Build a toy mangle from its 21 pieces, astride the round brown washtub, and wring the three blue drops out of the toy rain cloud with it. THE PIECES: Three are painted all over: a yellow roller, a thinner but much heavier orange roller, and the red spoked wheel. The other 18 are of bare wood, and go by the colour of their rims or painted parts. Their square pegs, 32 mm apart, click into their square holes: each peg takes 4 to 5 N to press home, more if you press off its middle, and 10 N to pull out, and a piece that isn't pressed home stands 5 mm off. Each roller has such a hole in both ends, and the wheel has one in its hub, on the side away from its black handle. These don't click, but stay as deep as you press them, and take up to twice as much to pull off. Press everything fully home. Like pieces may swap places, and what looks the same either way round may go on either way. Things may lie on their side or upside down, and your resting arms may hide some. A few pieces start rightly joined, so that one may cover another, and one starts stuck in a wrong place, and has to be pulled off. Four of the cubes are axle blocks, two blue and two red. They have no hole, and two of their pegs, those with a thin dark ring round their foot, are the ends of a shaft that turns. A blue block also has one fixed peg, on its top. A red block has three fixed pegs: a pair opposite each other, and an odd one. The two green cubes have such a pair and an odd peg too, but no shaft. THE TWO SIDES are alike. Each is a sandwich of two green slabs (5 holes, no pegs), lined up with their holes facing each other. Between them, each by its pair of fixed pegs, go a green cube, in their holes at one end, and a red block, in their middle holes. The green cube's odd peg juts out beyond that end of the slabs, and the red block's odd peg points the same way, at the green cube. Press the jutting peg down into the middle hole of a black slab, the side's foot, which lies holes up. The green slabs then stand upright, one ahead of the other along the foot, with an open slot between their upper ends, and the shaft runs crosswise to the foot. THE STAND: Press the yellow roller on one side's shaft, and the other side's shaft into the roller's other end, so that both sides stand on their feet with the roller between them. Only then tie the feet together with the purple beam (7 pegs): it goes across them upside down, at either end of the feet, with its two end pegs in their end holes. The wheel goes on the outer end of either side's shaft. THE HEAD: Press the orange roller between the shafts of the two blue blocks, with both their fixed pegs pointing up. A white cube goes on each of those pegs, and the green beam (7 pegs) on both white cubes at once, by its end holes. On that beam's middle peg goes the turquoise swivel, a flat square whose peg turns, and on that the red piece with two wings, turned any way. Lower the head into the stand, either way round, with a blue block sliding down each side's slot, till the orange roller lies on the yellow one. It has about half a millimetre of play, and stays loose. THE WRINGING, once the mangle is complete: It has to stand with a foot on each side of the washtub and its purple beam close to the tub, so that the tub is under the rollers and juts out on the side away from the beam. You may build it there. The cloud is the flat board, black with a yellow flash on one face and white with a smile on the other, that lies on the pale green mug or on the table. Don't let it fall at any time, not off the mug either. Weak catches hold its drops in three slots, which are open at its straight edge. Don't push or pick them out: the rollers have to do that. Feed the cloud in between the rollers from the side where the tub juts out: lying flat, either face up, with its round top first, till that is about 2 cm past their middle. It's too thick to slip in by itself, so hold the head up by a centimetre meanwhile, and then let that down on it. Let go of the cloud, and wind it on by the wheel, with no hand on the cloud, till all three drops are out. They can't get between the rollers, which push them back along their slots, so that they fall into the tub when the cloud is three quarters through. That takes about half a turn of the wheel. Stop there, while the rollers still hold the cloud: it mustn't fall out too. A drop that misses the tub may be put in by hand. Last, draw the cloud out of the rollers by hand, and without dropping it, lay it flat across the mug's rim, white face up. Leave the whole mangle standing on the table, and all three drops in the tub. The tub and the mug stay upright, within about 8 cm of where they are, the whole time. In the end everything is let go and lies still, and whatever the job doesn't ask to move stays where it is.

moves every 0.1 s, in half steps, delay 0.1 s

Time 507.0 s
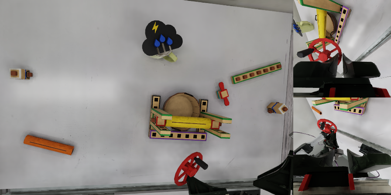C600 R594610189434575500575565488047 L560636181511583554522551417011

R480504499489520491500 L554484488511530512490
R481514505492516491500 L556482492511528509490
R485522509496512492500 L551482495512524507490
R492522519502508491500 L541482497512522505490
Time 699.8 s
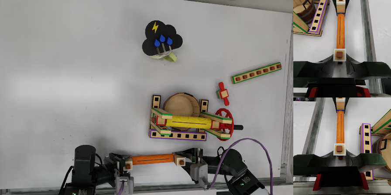C600 R556669183410543497497501600031 L513669182590543501502498400031

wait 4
R498500499500500500518 L500500503500500500518
R497500495500498500518 L500500500500500500518
R495500496500498500516 L500500500500500500515
R495500496
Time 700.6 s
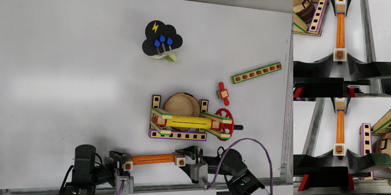C600 R556669182410544497497501600048 L514669182590543500501497400047

R506496499500500500505 L496494502
R514492501500502500505 L493492502
R528484500 L487488503
R540476499 L481482505
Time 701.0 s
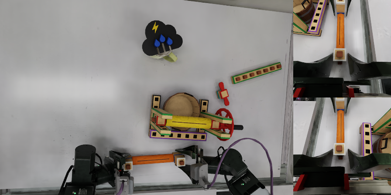C600 R557669183410544497497502600053 L513669182590543500501498400047

R549470497 L474476507
R554474490 L470472502
R556480489498494499500 L470472496
R554482488497492497500 L469470490
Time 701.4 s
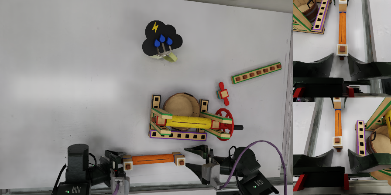C600 R565665184410543500501500600053 L509667184590544502502500400047

R558478493497508497500 L468466495495500496500
R561470504500524497500 L464462499494496495500
R564466511503536497500 L462452518494492492500
R565478506498542496500 L459444534495488491500
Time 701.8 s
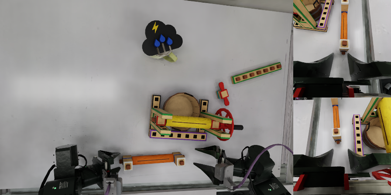C600 R574661185410544507508499600053 L504663185590544503504499400047

R551498501489536494500 L470450530495490491500
R546506504486536491500 L474452538499490489500
R545508508486536491500 L477454543500492487500
R552506512488540490500 L473450561503488487500
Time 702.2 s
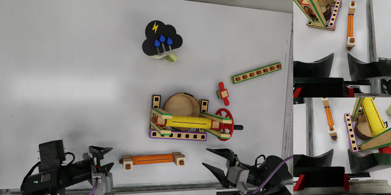C600 R581658187413544522524497597053 L498658192590542508509500400047

R541506510491532492500 L481458549505490488500
R541506510489532494500 L484460551507490488500
R542508511488534493500 L483466559509492489500
R550508515488540493500 L476464576515490489500
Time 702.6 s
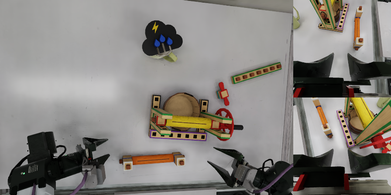C600 R587656189418545534537498593053 L494654202591539513512504401047

R540506512491534492500 L481468562512492492500
R541508513489534494500 L482470563518494491500
R545508514489536494500 L483474571522494492500
R553508520489542494500 L481474590528494494500
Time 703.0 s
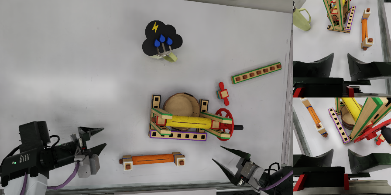C600 R592656191424547545550499586053 L492651211592536517515510402047

R543508514491534495500 L483476571522496495500
R541506516491534495500 L485476575527496496500
R544508518489536494500 L488476581528498494500
R552506525489542494500 L488478594533498494500
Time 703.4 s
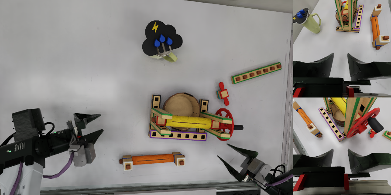C600 R597655193432549554562500578053 L489650223592533522515522404047

R558502530489548494500 L492476602538500495474
R563498536492552494500 L499476602539502496474
R557494534494548495500 L503476585534504497481
R563488544497552495500 L509474587538506498500
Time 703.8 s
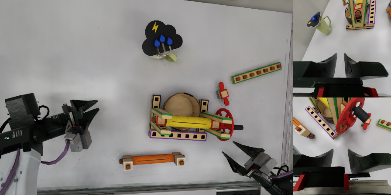C600 R604656196444553563575502566053 L487650237592529527515538409023

R566482552499556494500 L509474587539506496500
R558478550502546494500 L507474568532504495500
R557472557505546494500 L508472563531506497500
R553466562505546494500 L509470559529506496500
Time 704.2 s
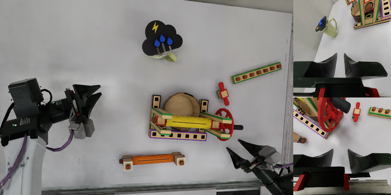C600 R610659199458558569587504550053 L489649247593526528511552415022

R552462566508546494500 L512470559529506496500
R549460563509542495500 L512476551527506496500
R544462560512538495500 L514476540523506498500
R538462554512534495500 L511476534521504496500
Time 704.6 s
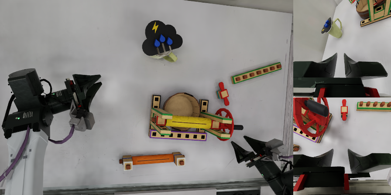C600 R616659203471562573594504534053 L490648255593522529509563423022

R532460552512530495500 L509474530518504497500
R529458550512526495500 L507476526515504497500
R528458548512524495500 L505482522511504496500
R524460546514522496500 L506482518508504496500
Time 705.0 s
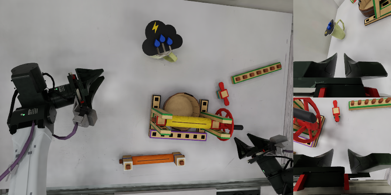C600 R619659206480563575597503523053 L491647259594520529507569428022

R516462537514514496500 L505482509505502497500
R509464530515508497500 L502482501501500496500
R507462529515504497500 L501482498
R507464529514504496500 L503484497
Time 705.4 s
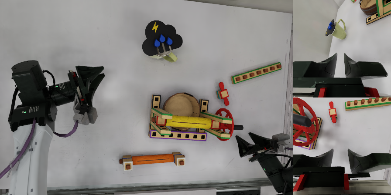C600 R620659207483563576598503519053 L491647260594520529507571430022

R507464529514506496500 L502486494
R507464529514506496500 L502486494
R507464529514506496500 L504488493
R507464529514506496500 L502488491
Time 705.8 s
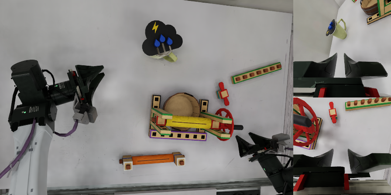C600 R620658207483563576598503520053 L491647261594519529507571430022

R507464529514506496500 L502488491
R507466526513504497500 L502488491
R506474521510504498500 L502488491
R505486509506502499500 L502488491
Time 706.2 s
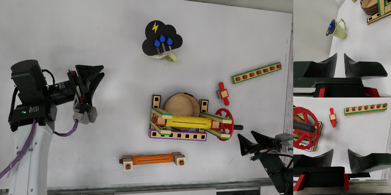C600 R621655210484560579598501519053 L491647261594519529507571430022

R505496504 L502488491
R503498503 L502488491
L501488493
L501488493
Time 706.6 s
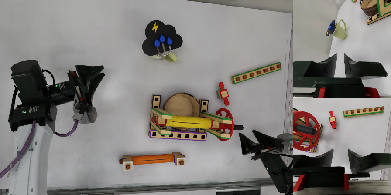C600 R621654211485559579598501519053 L491646261594519529508571430022

R518498520500518500500 L511484515511504499500
R534498538497536500500 L521480535526508500500
R547496556496550499500 L528476548536510501500
R550494565496558499500 L530476555540512502500
R554492567497562500500 L531472554541510500500
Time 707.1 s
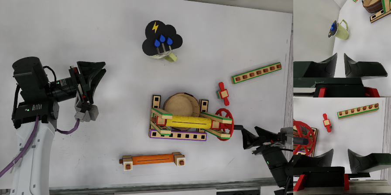C600 R624655216496561579600501505053 L493646264594517528505577436022

R553496564497566500500 L528464551544510500500
R552498563496566502500 L530462545544510500500
R550502562496566502500 L530464540543508501500
R547504559494568501500 L531464535543508501500
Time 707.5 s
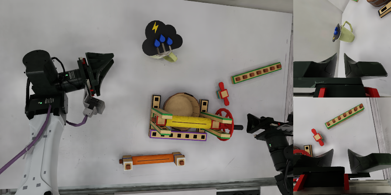C600 R630654228517563576597501477053 L499644270596512525502587451022

R544510554492568501500 L530462533543508501500
R539518547489568501500 L528462528543506501500
R537522540486566501500 L529464524541506500500
R534524531486564501500 L530462520541506500500
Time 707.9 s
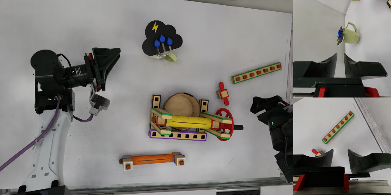C600 R634652241537563568587504450053 L504641273597508523500595468022

R531526523483560502500 L531462515541506500500
R527526514484556500500 L527466512537504499500
R525528510483552499500 L525468507536502501500
R523530503483550499500 L521472506531500500500
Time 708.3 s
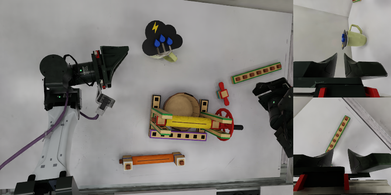C600 R637653252550565556571506429053 L509638274598504519499599485022

R520530501480546499500 L517474504527498499500
R518530497481544498500 L512484505520498498500
R516528493480542496500 L507492504513496497500
R516528487480540496500 L503498505507494498500
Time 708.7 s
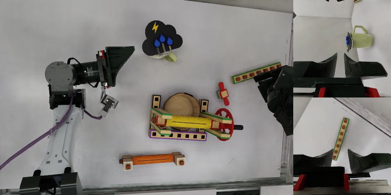C600 R637655260558568545555508417053 L512634274599501516499600499022

R515528484480538496500 L501498506504494498500
R516528480478534495500 L499500507501494498500
R516528477478532495500 L498504509498494499500
R515528476478528492500 L498506509497492497500
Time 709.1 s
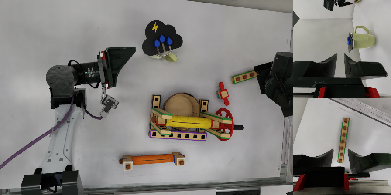C600 R637657265562571535541510409053 L513633273599501515499600503022

R514528473478524492500 L498506509497492497500
R515524466479516491500 L497506510497492497500
R515522463478510489500 L497508510496492499500
R517520467480506489500 L498508512496492499500
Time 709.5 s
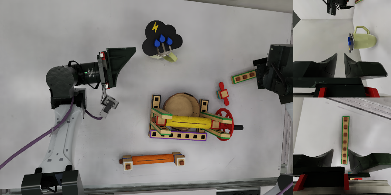C600 R637659268563572528532509406053 L513632273599500515499600504022

R516518474482504488500 L498508512496492499500
R520522475483504489500 L498508512496492499500
R526522475482506488500 L497506510496492499500
R527520473483506489500 L497506510497492497500
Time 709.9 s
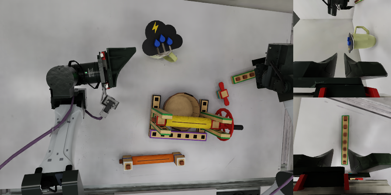C600 R637660268563572527531508405053 L513633273599500515499600503022

R526516472483504489500 L497506510497492497500
R522514467483504489500 L497506510497492497500
R522512467483504489500 L497508510496492499500
R522512467483504489500 L497508510496492499500
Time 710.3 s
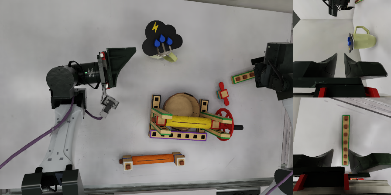C600 R637661269564572527531508405053 L513632273599500515499600504022

R522512467483504489500 L497508510496492499500
R522512467483504489500 L497506510496492499500
R522512467483504489500 L497506510496492499500
R520512470484504492500 L497506510498492499500
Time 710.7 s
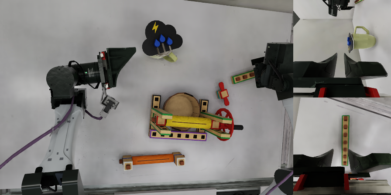C600 R638661268564572526531507405053 L513633273599500515499600503022

R516512474485502493500 L497504510498492499500
R511512483490502497500 L497504510498492499500
R509504489 L497504510498492499500
R508500494 L497504510498492499500
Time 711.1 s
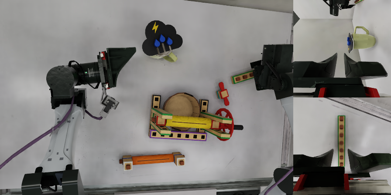C600 R639662266567571521530500405053 L513633273599500515499600503022

R507498495 L497504510498492499500
R508500496 L497504510498492499500
R508500496 L498504509498494499500
R508498496 L498502509498494499500
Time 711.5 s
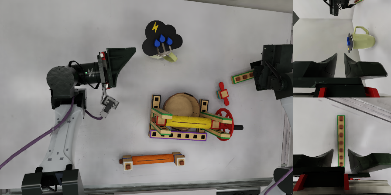C600 R639662265567572521530500405053 L513633273599500515499600502022

R508498496 L498502509
R508498496 L498502509
R508498496 L498502509
R505500497 L498502509
R505498497 L498502509
L498502506
L499502504
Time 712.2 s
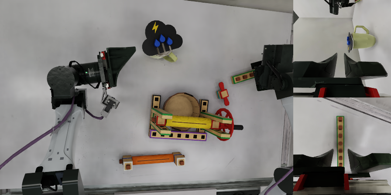C600 R640662265567571520530499404053 L513633273599500517499600502022

hold
hold
hold
hold
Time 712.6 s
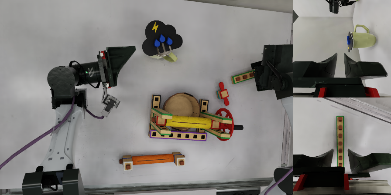C600 R640662265567571520530499404053 L513633274598500518500600502022

R503502503
R505506504
R511516506
R516526508
R518536510
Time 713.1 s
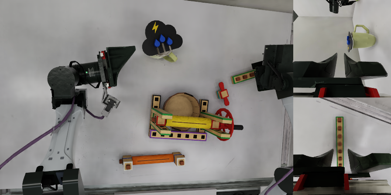C600 R641663265567571520529499404053 L513634274598500518500600502022

R518542510
R513544506
R509542505
R505540504
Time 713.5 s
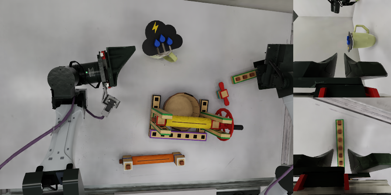C600 R644665266568571520527501404053 L513634274598500518500600502022

R506538502
R504536501
R504536501
R504534501
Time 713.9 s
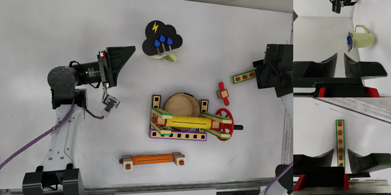C600 R645668267568571520527501404053 L513634274598500518500600502022

R501532498
R500530497
R498528496
R497526497
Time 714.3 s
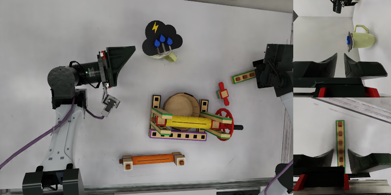C600 R646669267568571520527501404053 L513634274598500518500600502022

R497526495
R497524495
R497524495
R497522495
R497522495
R497522495
R497522495
R497522495
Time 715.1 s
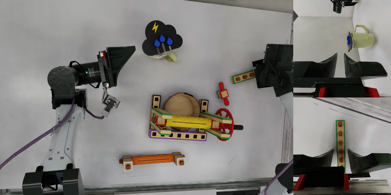C600 R646669267568571520528501404053 L513634274598500518500600502022

R495518496
R497512500
R496506502
R496506502
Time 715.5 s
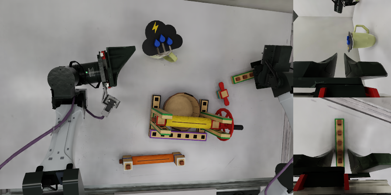C600 R646671267568571520529499404053 L513634274598500518500600502022

R496506499
R496506499
R496506499
R496504502
R496504502
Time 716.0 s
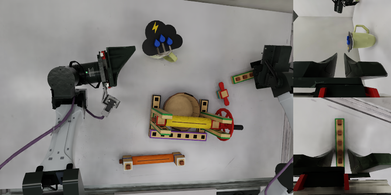C600 R646672267568571520529499404053 L513634274598500518500600502022

R496504502
R496502502
R496502502
R496502502
R496502502
R496502502
R496502502
R496502502
R496502502502500501467
R496500502502500501467
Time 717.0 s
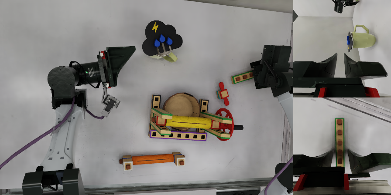C600 R646672267568571520529499404048 L513634274598500518500600502022

R496502502502500501476
R497502500502500501489
R496500502502500501489
R497500500502500501489
R497500500
R497500500
R497500500
R497500500
R497500500
R497502500
R497500500
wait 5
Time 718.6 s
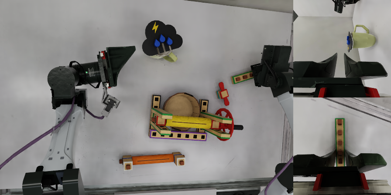C600 R646672267568571520529499404031 L513634274598500518500600502022

hold
R497486497
R497468495
R496446486499494502490
R496424479499488502490
R494406472500474500490
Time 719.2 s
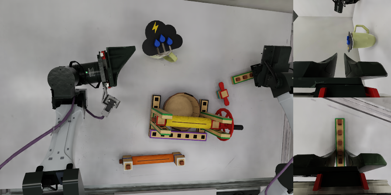C600 R646672266568571520530499404031 L513634274598500518500600502022

R495390475503464500490
R495376481508456499490
R496370489514450499490
R496374486514444499490
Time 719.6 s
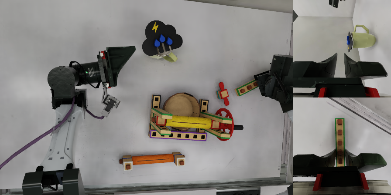C600 R645663258562573527544495410031 L513634274598500518500600502022

R494380479513440497490
R489384478513438497490
R483386476513436497490
R478392474513436497490
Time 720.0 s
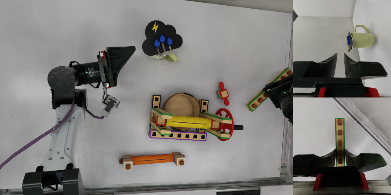C600 R644651251552574543566497425031 L513634274598500518500600502022

R476396470513436497490
R472400464510434498490
R469404462510434498490
R465410458510434498490
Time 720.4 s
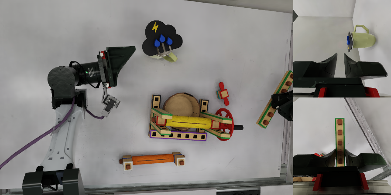C600 R640640243537574556585499447031 L513634274598500518500600502022

R458418450510434498490
R453426444507434498490
R453432438504434498490
R448438434504434498490
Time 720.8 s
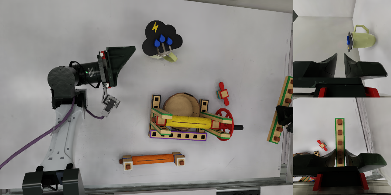C600 R635631235518572567596500474031 L513634274598500518500600502022

R445446432504434498490
R446456440501440498490
R450462451503448500490
R455470460503456500490
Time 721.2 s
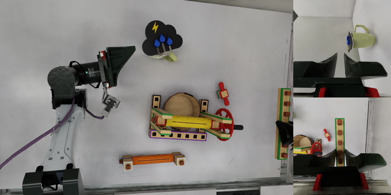C600 R629625225500572570600500501031 L513634274598500518500600502022

R456472462503460500490
R458472463503462500490
R460470467504464501490
R463472470504468501490
